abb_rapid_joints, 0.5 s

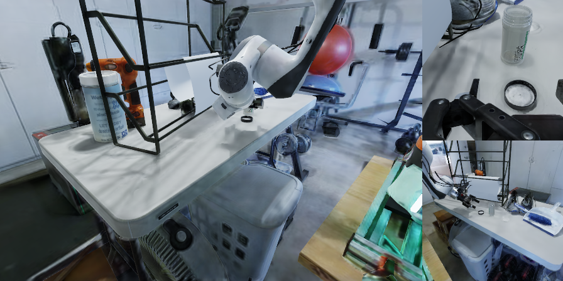R joints 18 17 5 -133 -86 117 -33, 554 28 69, 50 -73 -45, -83 -55 -3, 88. Camera 54 635 296, 68 -59 -43, -66 -75 -2
MoveAbsJ [18.2,17.0,5.2,-133.4,-86.2,117.5,-32.6], vmax, fine, tool0;
g_MoveTo 88.2;

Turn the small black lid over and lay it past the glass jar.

MoveAbsJ [17.6,17.5,5.2,-132.3,-83.5,115.9,-34.8], vmax, fine, tool0;
